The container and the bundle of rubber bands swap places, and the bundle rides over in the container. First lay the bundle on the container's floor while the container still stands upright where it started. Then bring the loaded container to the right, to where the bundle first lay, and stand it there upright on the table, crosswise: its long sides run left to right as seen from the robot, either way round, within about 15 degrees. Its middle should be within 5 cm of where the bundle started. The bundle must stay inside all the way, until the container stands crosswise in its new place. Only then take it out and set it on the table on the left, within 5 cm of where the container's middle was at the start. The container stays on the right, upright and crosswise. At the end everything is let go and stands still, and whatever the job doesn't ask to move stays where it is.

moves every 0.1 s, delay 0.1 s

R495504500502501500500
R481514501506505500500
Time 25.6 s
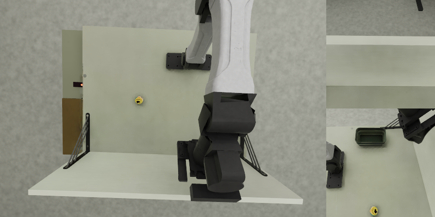C595 R528616201495567426400497504073

R461529505513511500500
R441548512522517499500
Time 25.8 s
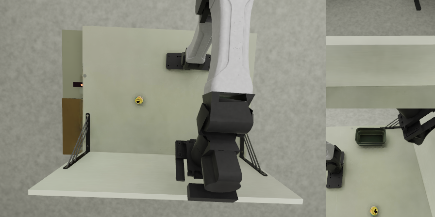C595 R525617201492568427400497508073

R428565525531521497500
R423574542536523493500
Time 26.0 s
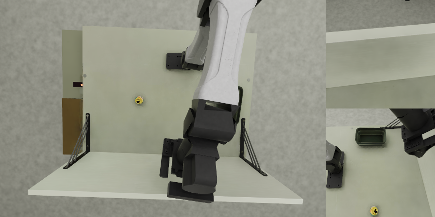C595 R514623202484574434402497520073

R425574559538524489500
R434570572537524484500
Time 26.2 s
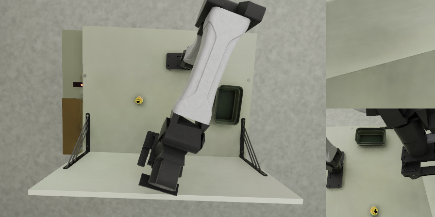C595 R499634208478584451406496535073

R447565579535523480500
R463557580531520478500
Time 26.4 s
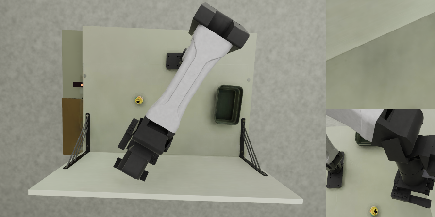C595 R486644219478593470413496549073

R478546574526517478500
R492534561520512480500
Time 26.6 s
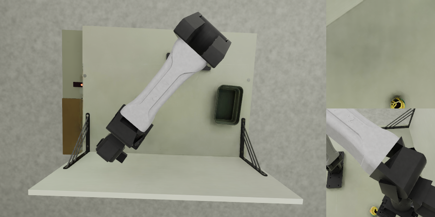C595 R478652231485598486421497561073

R502524543514507483500
R508515525509502488500
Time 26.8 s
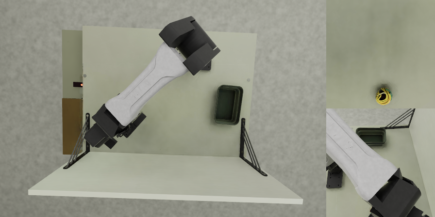C595 R475657240492600495427498568073

R511509513506499491500
R512507507504498493500
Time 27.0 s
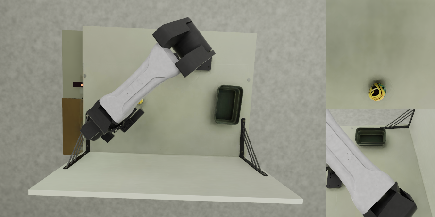C595 R475658244495600498428498570073

R511507506503498494500
R510507505503498494500
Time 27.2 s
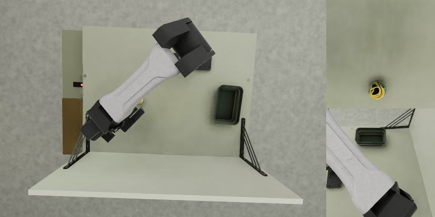C595 R475658244496600498428498569073

R509507505503498494500
R509507505503498495500
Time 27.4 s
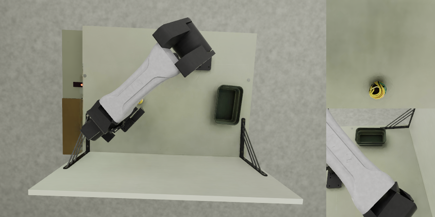C595 R475658244497600499428499569073

R507506504502499496500
R505504503502499497500
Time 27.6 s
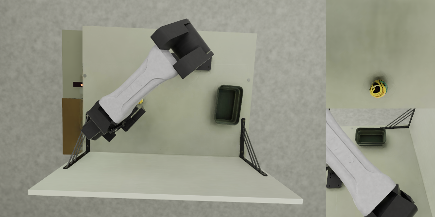C595 R476659245499600500427500569073

R503502501
hold
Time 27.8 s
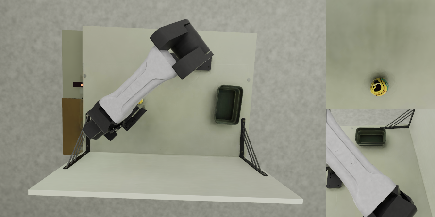C595 R477660245501600501427500568073

hold
hold
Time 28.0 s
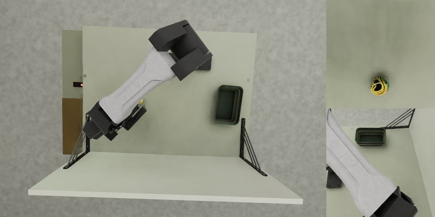C595 R478660245502600501427500568073

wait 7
R500513500499500501495
R501524500499500502495
R501530500499500502492
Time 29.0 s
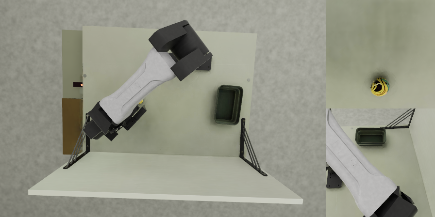C595 R478661245502600501427500568068

R499528499
R494523495497501503500
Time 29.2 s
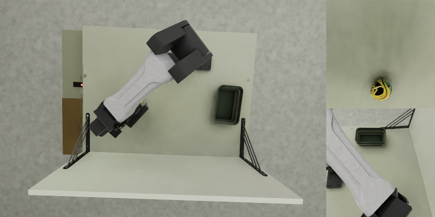C595 R480666247503600502426501568063

R493521495498501503500
R494519496498501502500
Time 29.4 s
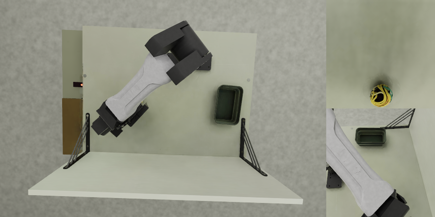C595 R480669246502600502426501568063

R495514497
R496512498
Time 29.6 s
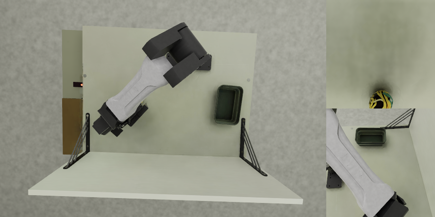C595 R479672246502600501426500568063

R497511499
R498513499
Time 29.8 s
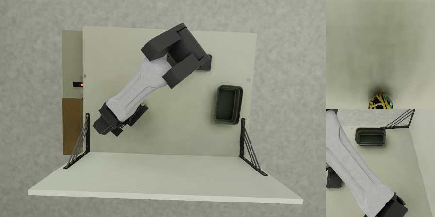C595 R479673245501600501426500568063

R499512500
R499511500
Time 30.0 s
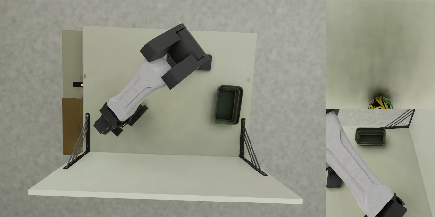C595 R479674245501600501426500568063

R499509500
R499507500500501501495
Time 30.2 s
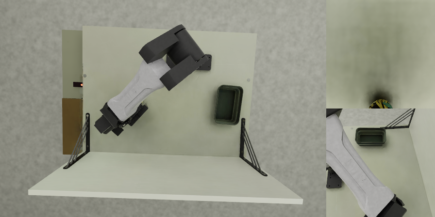C595 R479675245501600501426500568063

R499505500500501501495
R499504500500501500490
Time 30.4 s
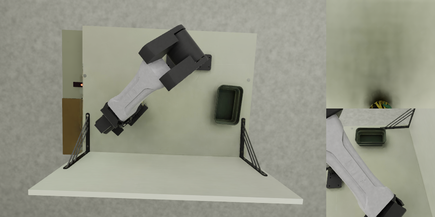C595 R478676245501600500426500568058

R499504501500501500490
R500504501500501500495
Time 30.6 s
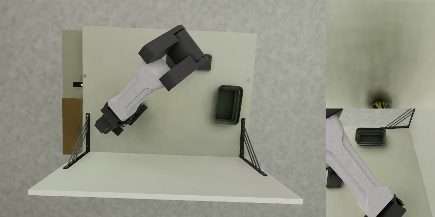C595 R478676245500600500426500568048

R500503501500501500490
R500502501500501500490
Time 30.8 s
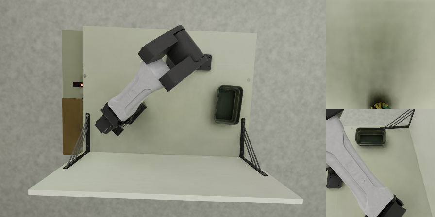C595 R478676245500600500426500568044

R499501500500500500490
R499501500500500500490
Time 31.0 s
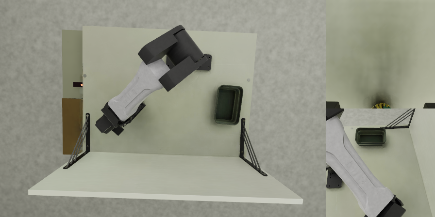C595 R478677245500600500426500568034

R500500500500500500490
R500500500500500500490
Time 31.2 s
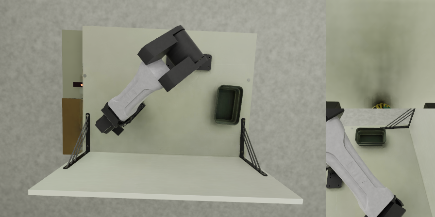C595 R478677245501600500426500568031

R500500500500500500490
R500500500500500500495
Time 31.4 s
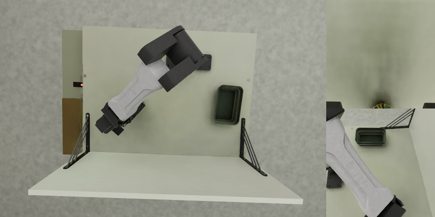C595 R478677245501600500426500568030

R500500500500500500490
R500500500500500500495
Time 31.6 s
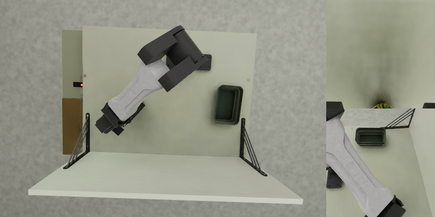C595 R478677245501600500426500568029

R500500500500500500495
R500500500500500500495
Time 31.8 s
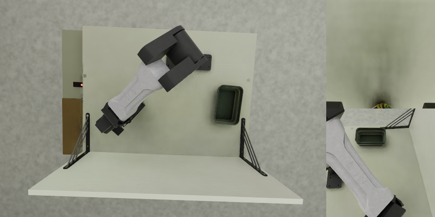C595 R478677245501600500426500568029

R500500500500500500505
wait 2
R501484500
R502468500
R516452497500496500500
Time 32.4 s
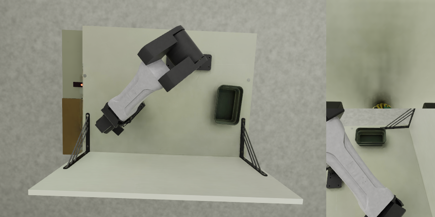C595 R479676246501600501426500568030

R527440493499492502500
R540447491498490502500
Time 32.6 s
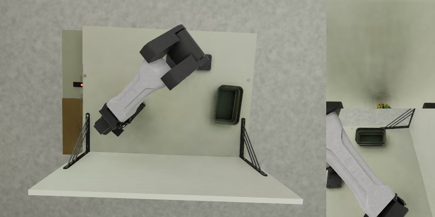C595 R480671245502600501425500566030

R546460493499491501500
R547474497501494500500
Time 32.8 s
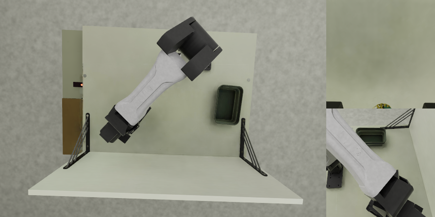C595 R486663242499600499420500560030

R534486502502498499500
R535491503502498499500
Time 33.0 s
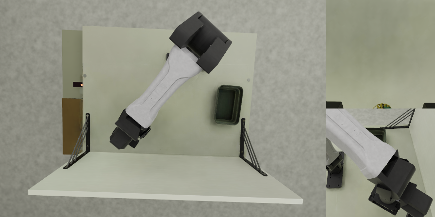C595 R493660240499600499417500556030

R537493501501497499500
R543493499501496500500
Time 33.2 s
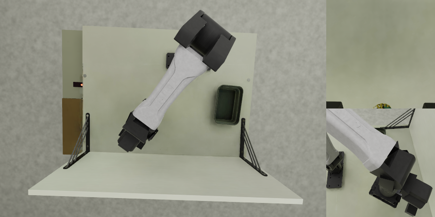C595 R498660240501600501416500554030

R533492499500497501500
R532492500499498501500
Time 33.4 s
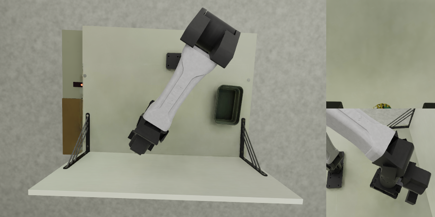C595 R505660239501600501413500550030

R534493501499498501500
R542494500499496501500
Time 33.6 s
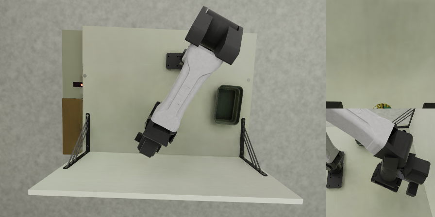C595 R509660238501600501412500548030

R532494500499497501500
R531494502499499501500
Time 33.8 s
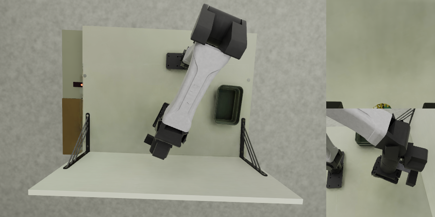C595 R516660237501600501410500543030

R532494503499499501500
R541495502499496501500
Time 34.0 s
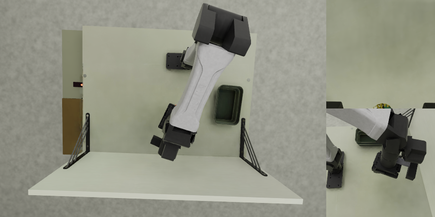C595 R521660237501600502409500542030

R531494502
R530495503499499501500
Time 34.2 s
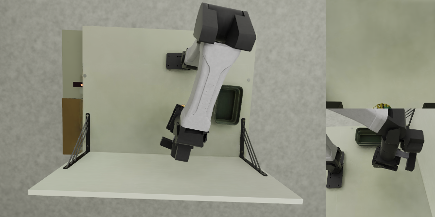C595 R528660237500600502407500536030

R532495504499499501500
R541495504499497501500
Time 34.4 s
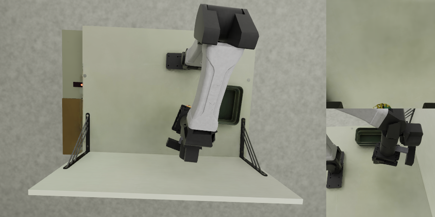C595 R532660236500600502406500535030

R531494503
R529494503499499500500
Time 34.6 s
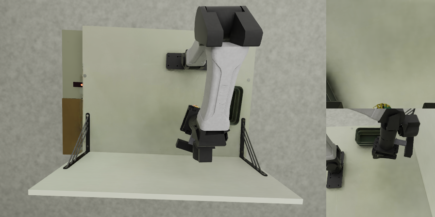C595 R539660236500600502405499530030

R531495502499499500500
R541495502499496500500
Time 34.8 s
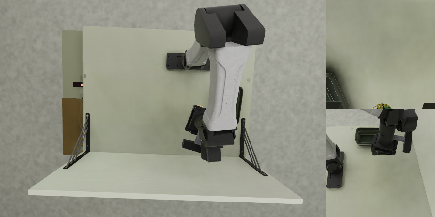C595 R543660237500600502404499529030

R531495501
R531494498499499500500
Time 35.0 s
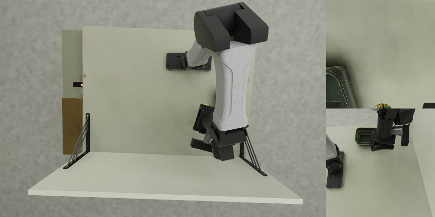C595 R550660238499600502403499523030

R533493496498499500500
R540493495498497500500
